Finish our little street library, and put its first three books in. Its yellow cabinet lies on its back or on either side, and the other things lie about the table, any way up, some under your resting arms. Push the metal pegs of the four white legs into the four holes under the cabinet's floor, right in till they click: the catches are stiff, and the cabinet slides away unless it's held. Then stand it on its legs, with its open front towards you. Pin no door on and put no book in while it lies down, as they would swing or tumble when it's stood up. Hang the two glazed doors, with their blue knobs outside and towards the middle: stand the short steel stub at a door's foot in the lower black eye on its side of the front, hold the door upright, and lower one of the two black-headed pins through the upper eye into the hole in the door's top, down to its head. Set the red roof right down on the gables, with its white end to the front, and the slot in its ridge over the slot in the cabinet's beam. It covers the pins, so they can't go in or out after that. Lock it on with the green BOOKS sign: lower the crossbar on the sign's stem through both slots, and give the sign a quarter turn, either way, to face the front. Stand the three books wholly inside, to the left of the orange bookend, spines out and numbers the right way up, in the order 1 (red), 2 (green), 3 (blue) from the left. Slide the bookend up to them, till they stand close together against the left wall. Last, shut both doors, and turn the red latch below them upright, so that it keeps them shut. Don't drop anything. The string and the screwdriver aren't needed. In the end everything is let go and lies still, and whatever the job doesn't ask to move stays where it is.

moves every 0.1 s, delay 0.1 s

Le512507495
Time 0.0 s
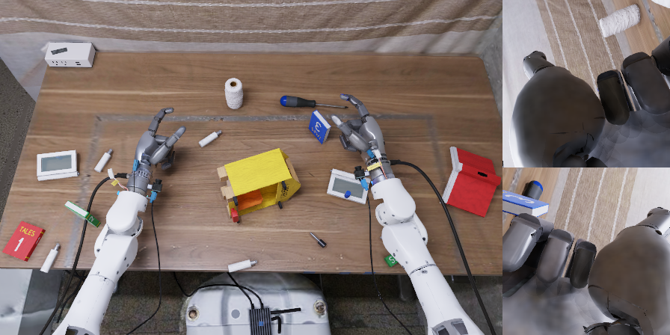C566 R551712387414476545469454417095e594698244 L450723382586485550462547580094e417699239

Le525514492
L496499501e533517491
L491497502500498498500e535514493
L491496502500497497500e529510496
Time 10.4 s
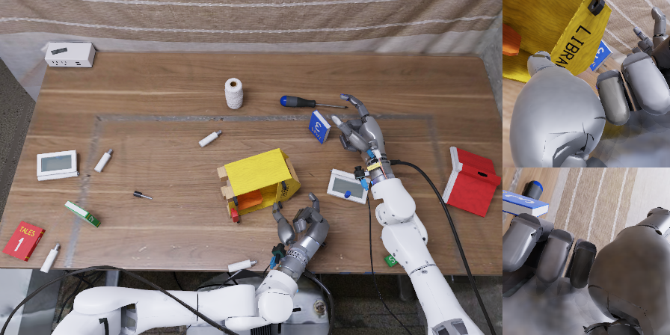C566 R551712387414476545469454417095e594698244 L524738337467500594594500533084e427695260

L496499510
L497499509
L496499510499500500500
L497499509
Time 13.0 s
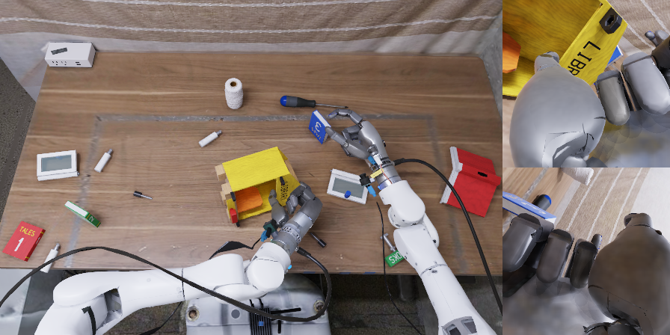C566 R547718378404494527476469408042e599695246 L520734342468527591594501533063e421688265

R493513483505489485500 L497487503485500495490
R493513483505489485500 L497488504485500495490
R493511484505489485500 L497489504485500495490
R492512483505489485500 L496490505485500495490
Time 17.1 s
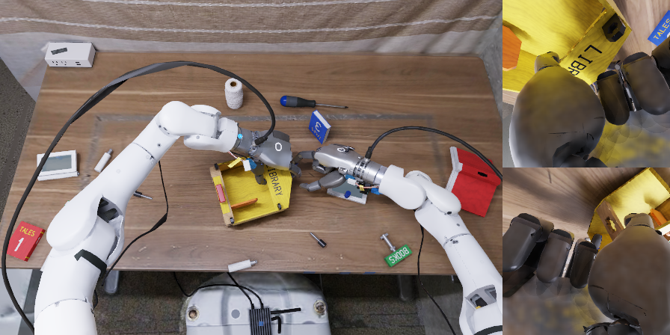C566 R530740353432571480529500404042e605684258 L514734351501600507595497531063e429661290

R499500506 L499502503
R498500507500499500500 L498503505
R498499508 L499503504499500500490
R499499505 L499502502
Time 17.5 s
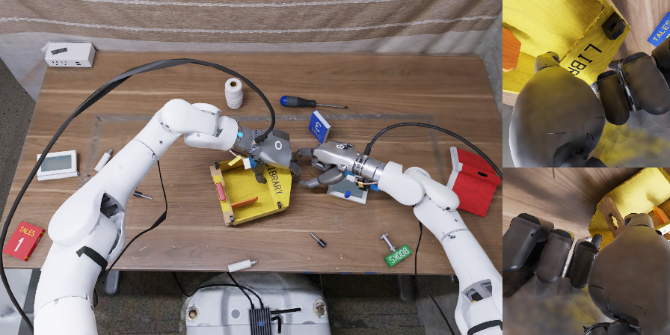C566 R529740356432570479529500404042e604683261 L514735353501600506595497531063e431660291

R500499505 L499502502
R499500506 L499502503499500499490
R498500508 L499503504
R498499508 L499503504
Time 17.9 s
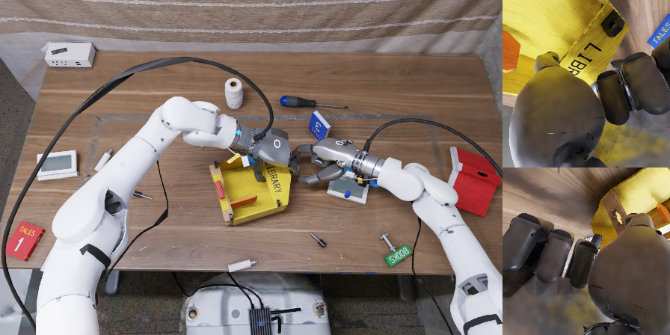C566 R529740358432570479529500404042e602683263 L513736354502600506595497531063e433658292

R499499504 L500502502
L500503502499500500490e507492504
L499504504e511490506
L498505504499500501490
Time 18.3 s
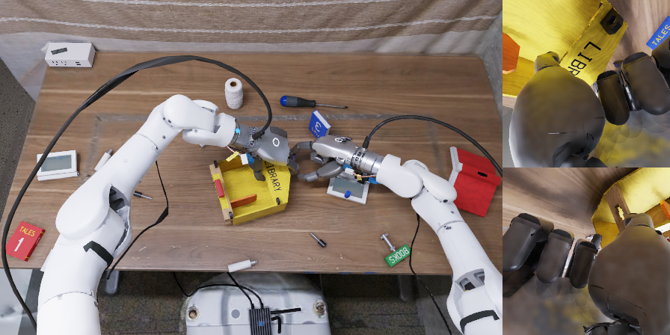C566 R529740359432570479529500404042e601683265 L513737355503600505595496531063e435657293

R498502499 L498505504
R496504499 L498504504499500500490
R497503499 L498502502
L499501501
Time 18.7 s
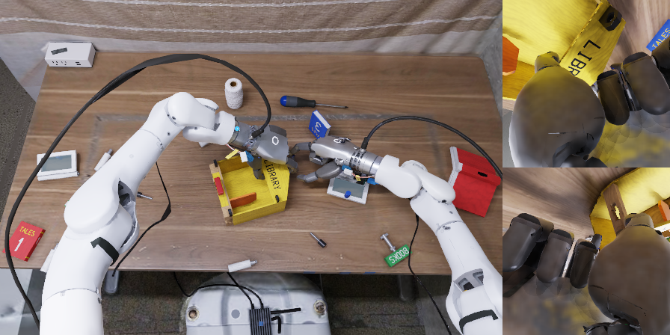C566 R528741359432571479530500405042e601683265 L512738357502600504595497531063e438655294

hold
hold
hold
hold
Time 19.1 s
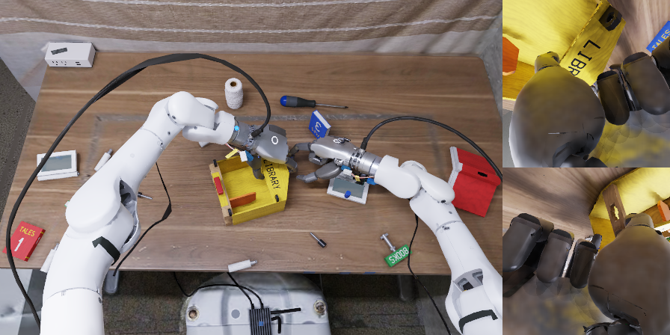C566 R528741359432571479530500405042e600683265 L512738357502600504595497531063e438655295

L500500500500500500522
L500500500500500500522
L500500500500500500519
hold
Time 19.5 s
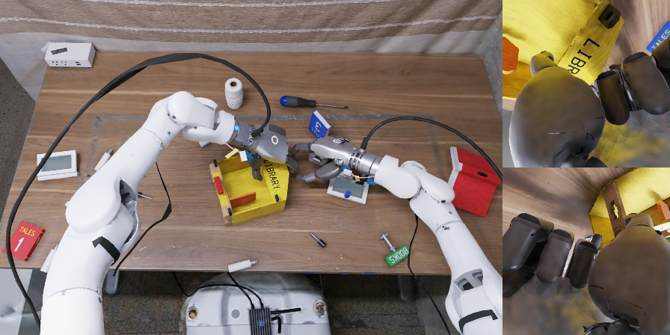C566 R528741359432571479530500405042e600683265 L512738357502600504595497531079e438655295

hold
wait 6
R494507499501499499500
R490512498
R487513497
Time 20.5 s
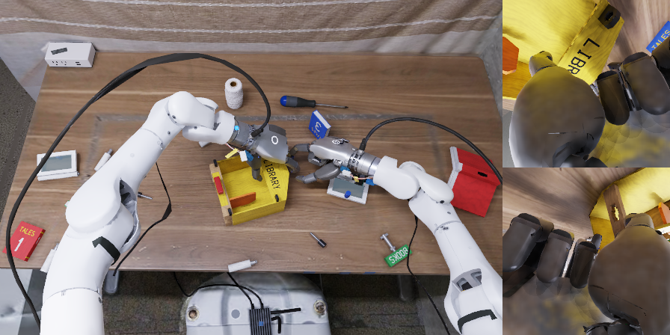C566 R526744359433571479530501405042e599684265 L512738357502600504595497531079e438655295

R492508498
R494507498
R494506499
R493507498
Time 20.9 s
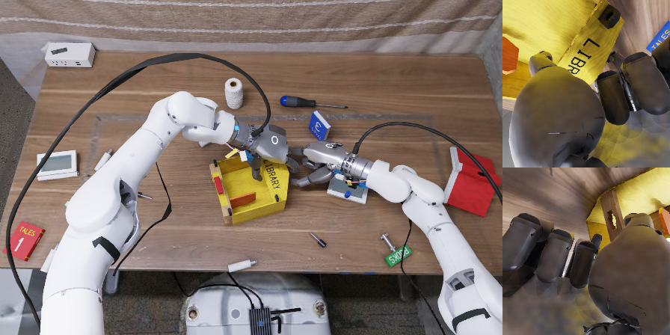C566 R523746358433571479531501405042e598685265 L512738357502600504595497531079e438655295

R494506498
R496506499
R496506499
R495506499
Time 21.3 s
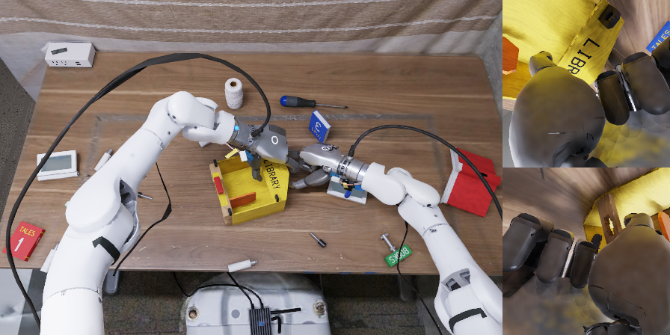C566 R521749357433571479531501405042e596686265 L512738357502600504595497531079e438655295

R496504499
R499502500
hold
hold
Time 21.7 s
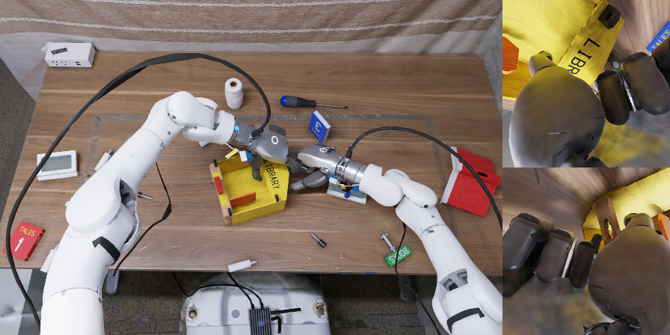C566 R521750357433571479531501405042e596686265 L512738357502600504595497531079e438655295

hold
hold
R499500500500501500460
R499500500500501500460
R500499499500500501484
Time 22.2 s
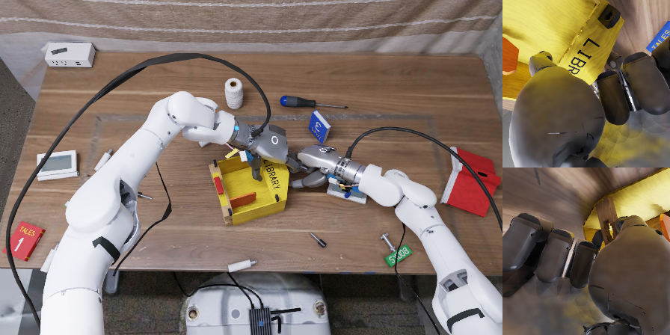C566 R520750357433571479530500405020e596686265 L512738357502600504595497531079e438655295

R501499500500500500483
R500499501500500500483
hold
hold
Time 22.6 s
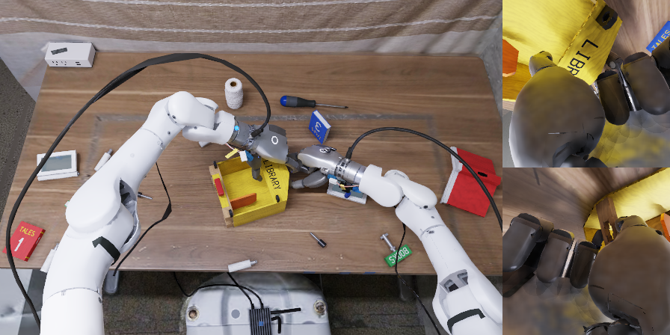C566 R521750357433571479530500405020e596686265 L512738357502600504595497531079e437655294

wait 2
L498487499500499500500
L495474499500498500500
L487470502500494499500
L481473504500491498500
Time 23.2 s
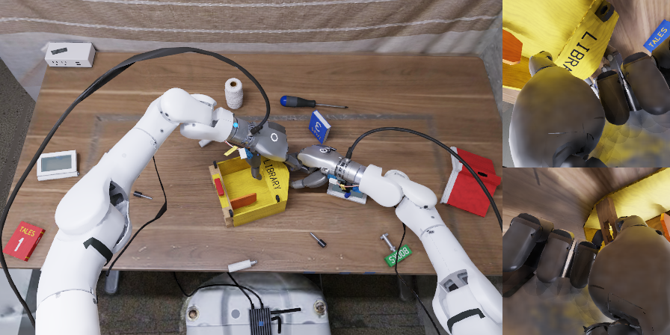C566 R521750357433571479530500405020e596686265 L511730356503600502594497535079e430655292

L471482504501486498500
L466486504501483498500
L462490502500482498500
L463490502500482497500
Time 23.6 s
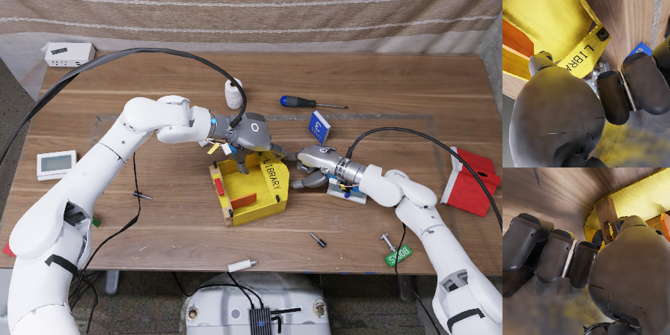C566 R521750357433571479530500405020e596686265 L499724357505600503583494555079e414659284

L476494501500489498500
L475494501500489498500
L471490502500484497500
L474494503500488499500
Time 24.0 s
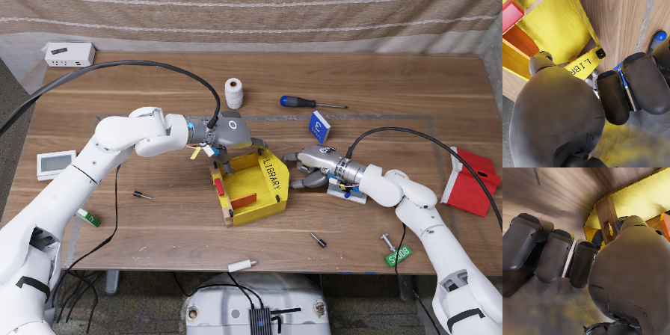C566 R521750357433571479530500405020e596686265 L488720358509600504570491571079e402661274

L476494500500488499500
L472490501500484498500
L474494502500488499500
L475497501500489499500
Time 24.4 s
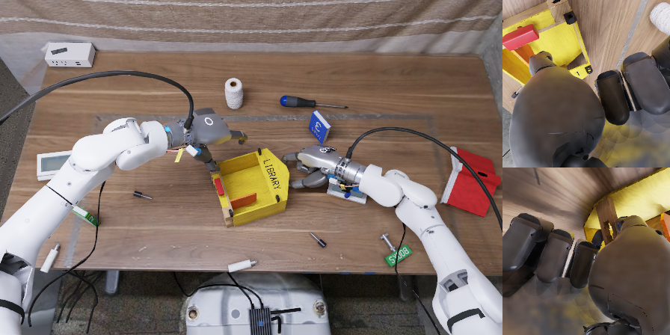C566 R521750357433571479530500405020e596686265 L478718359510599506557490582079e394660264

L470497502499484498500
L461502504500480498500
L462507502500481498500
L477507498499489498500
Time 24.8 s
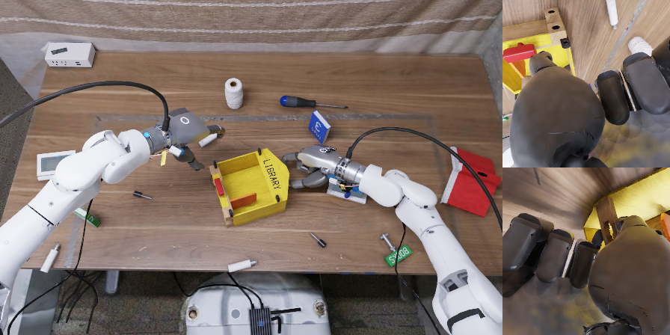C566 R521750357433571479530500405020e596686265 L465718360512599508534488593079e388659255

L478510500499489498500e495506483
L473513503500485498500e495507481
L476513501500488499500
L476514499499488499500
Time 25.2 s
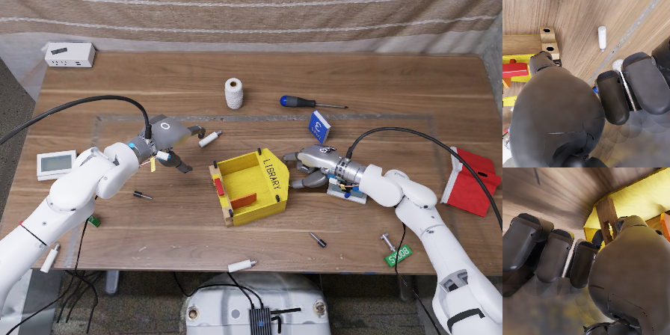C566 R521750357433571479530500405020e596686265 L456723360513599509518489598079e386660248

L472514502499485497500
L475513501499488499500
L476513500500488499500
L473513503500485498500e500510487
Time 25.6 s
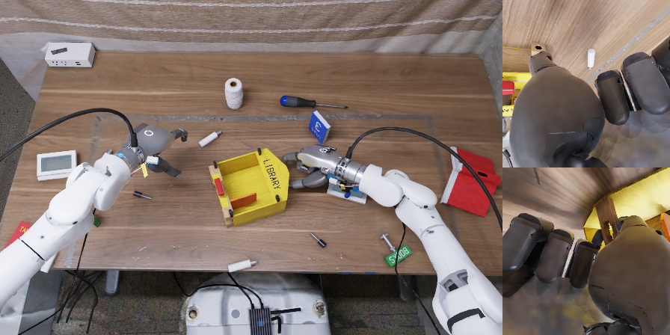C566 R521750357433571479530500405020e596686265 L447727361515598511500488599079e384661243

L476513501499488499500e501511489
L478513500499488498500
L472514503500485497500
L477512502500488498500
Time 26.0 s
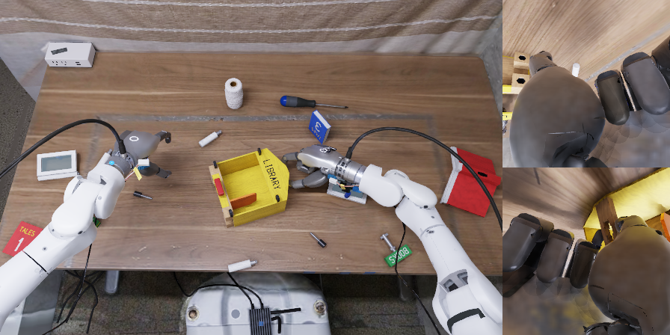C566 R521750357433571479530500405020e596686265 L436733362515598514480489597079e385664240

L477511501499487498500
L471510503500484497500
L478507503500489498500e504512494
L477506502499488499500e505514494
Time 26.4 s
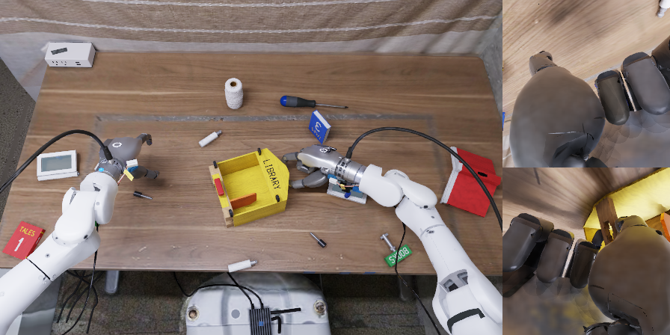C566 R521750357433571479530500405020e596686265 L426737362515598516463491593079e385666238

L470505504500483497500
L478503503500488498500
L478503502500488498500
L470502504500484497500
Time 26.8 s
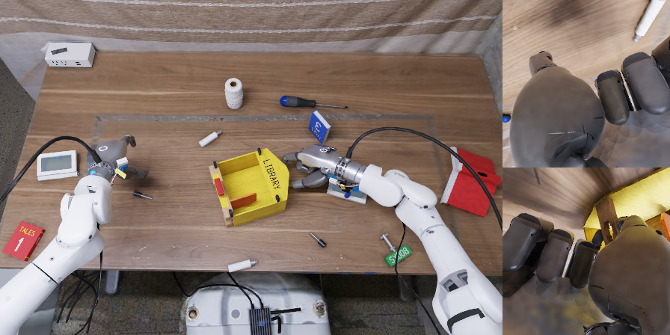C566 R521750357433571479530500405020e596686265 L417739363515597518446493584079e387671237

L463503505499480497500
L463502505499480497500
L464501506500480497500
L465500506500481497500
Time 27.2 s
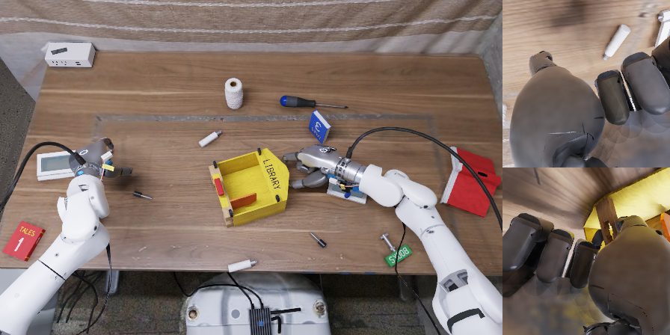C566 R521750357433571479530500405020e596686265 L402741363513597520425496566079e390675239

L478499505501488498500
L482500505501490498500
L481502505500490498500
L480503505500489498500
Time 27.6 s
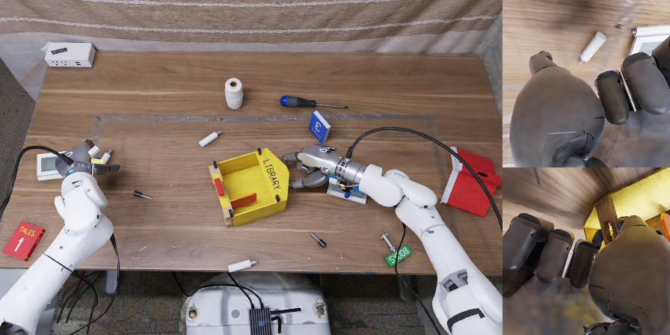C566 R521750357433571479530500405020e596686265 L393742364512597522415499553079e393678241

L487500504500493499500e508508505
L492502503500495499500
L492504503500495499500
L492505503500495499500
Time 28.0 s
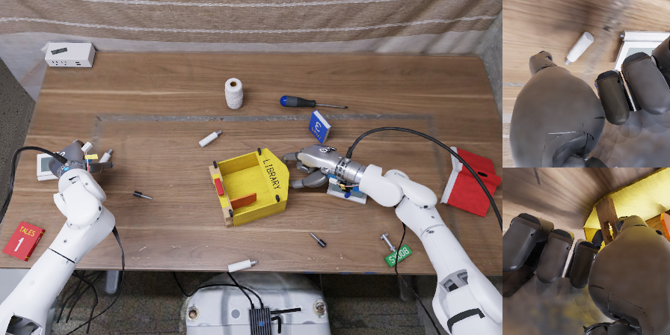C566 R521750357433571479530500405020e596686265 L389744365512597523411500545079e396681243

L493502504501496500500
L495502503501497500500
L496503502
L497504503500498499500
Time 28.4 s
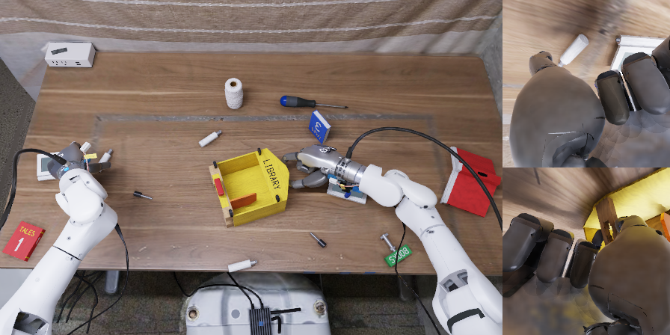C566 R521750357433571479530500405020e596686265 L387746365511596524409500542079e398682245

L498504503
L499502503
L499500502
L500498502
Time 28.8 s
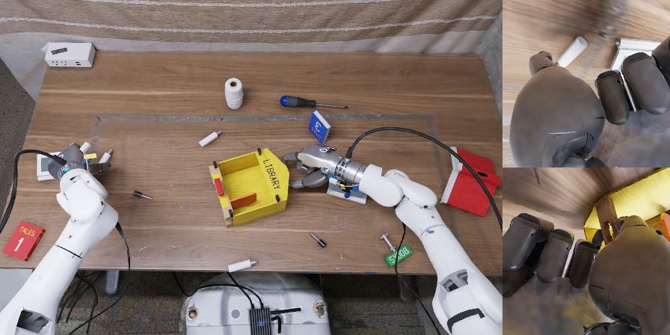C566 R521750357433571479530500405020e596686265 L386747366511596524409501540079e398683245

L500498502
L500498501
hold
hold
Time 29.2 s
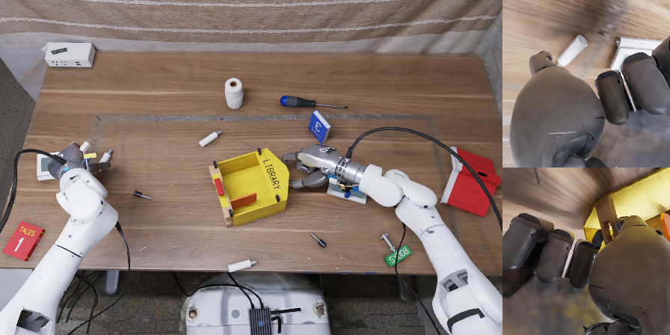C566 R521750357433571479530500405020e596686265 L386747366511596524409501540079e399683246

L502508503
L503515505
L504518505
L502512503
L501509503
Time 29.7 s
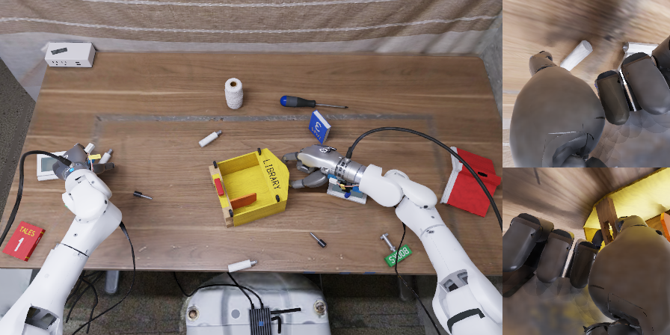C566 R521750357433571479530500405020e596686265 L388752368512596524408501540079e401685247

L500508503
L501509502
L501508502
L501506502500499501500
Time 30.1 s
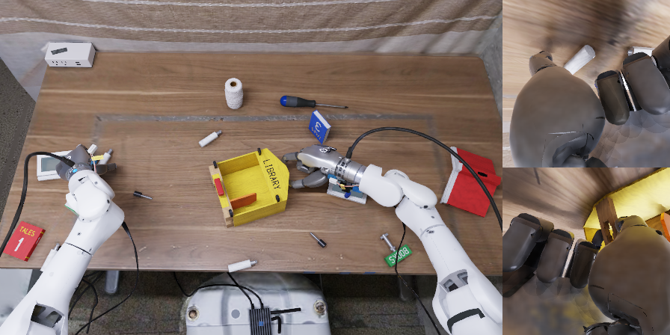C566 R521750357433571479530500405020e596686265 L388755369512596524408501540079e403686248

L501506502e507506501
L501507501
L501506500
L499503499
